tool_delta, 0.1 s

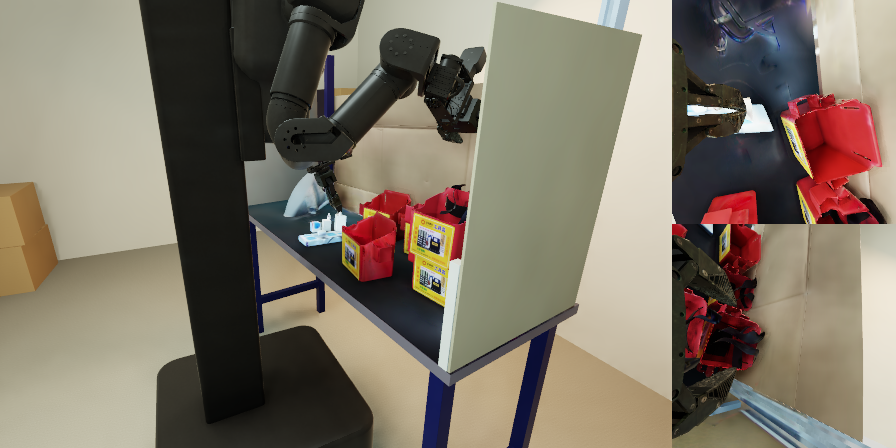R 359 104 874, 60 57 56, 68 0 -73, 95. L 10 388 1288, 36 93 5, 35 -8 -93, 0. Camera 489, 0 32 95, 100 0 0

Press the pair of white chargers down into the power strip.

L492501506500498501500
